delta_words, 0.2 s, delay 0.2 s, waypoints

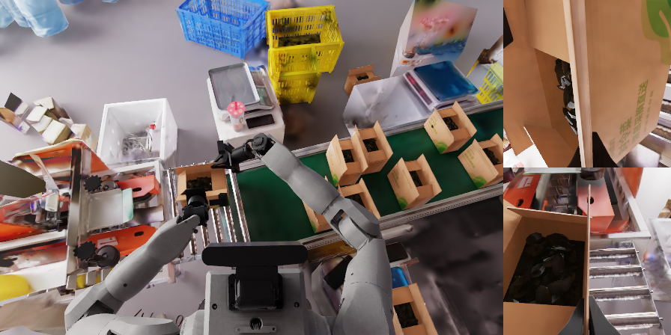R -151 1083 581, -88 44 -17, -17 4 98, 3. L -204 1084 462, -13 74 66, 8 67 -74, 3. Camera 1418, -1 88 47, 100 1 0

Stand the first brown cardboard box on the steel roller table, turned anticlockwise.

R left 8 down 13 near 2 tipnear 1 ccw 1 close 3 L left 5 down 27 near 10 ccw 5 tipright 1 close 3
